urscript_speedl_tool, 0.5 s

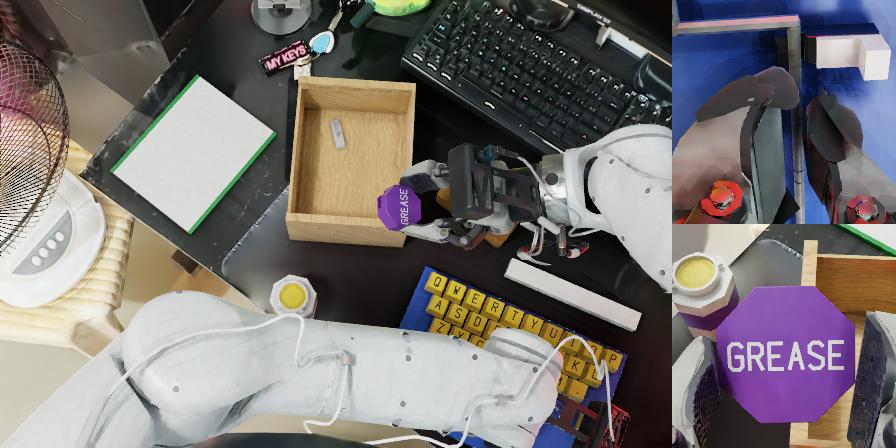R 79 886 258, -94 35 0, 0 0 100, 49. L 209 1041 34, 19 98 -8, -42 1 -91, 3. Camera 1079, 0 97 26, 100 0 0

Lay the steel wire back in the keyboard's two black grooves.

speedl(in_tool([0.000, 0.000, 0.000, 0.00, 0.00, 0.00]), a=5) # right
rq_move(175) # right
speedl(in_tool([-0.001, 0.000, 0.001, -0.02, 0.01, 0.00]), a=5) # left
rq_move(217) # left
